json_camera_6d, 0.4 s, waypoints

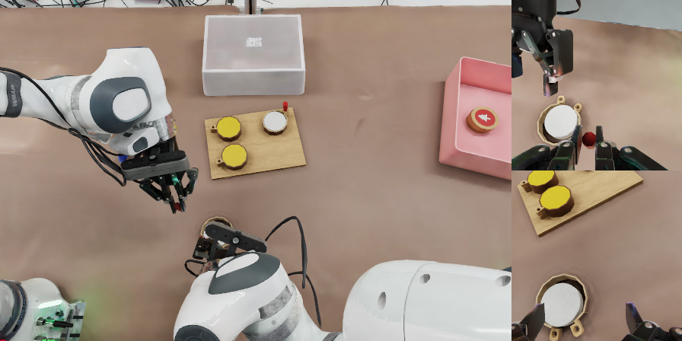R -54 175 769, 6 -17 98, 95 32 0, 84. L -181 81 749, 15 86 48, -98 20 -5, 14. Camera 867, 0 -37 -93
{"right": {"position": [-0.054, 0.175, 0.769], "rotation": [0.318, -0.930, -0.183, 0.946, 0.323, 0.002], "gripper": 0.084}, "left": {"position": [-0.181, 0.081, 0.749], "rotation": [0.140, 0.462, -0.876, -0.979, 0.199, -0.051], "gripper": 0.014}}

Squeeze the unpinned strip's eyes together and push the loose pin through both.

{"right": {"position": [-0.110, 0.214, 0.772], "rotation": [0.085, -0.845, -0.528, 0.991, 0.125, -0.041], "gripper": 0.085}, "left": {"position": [-0.107, 0.113, 0.753], "rotation": [-0.076, 0.465, -0.882, -0.995, -0.094, 0.036], "gripper": 0.000}}
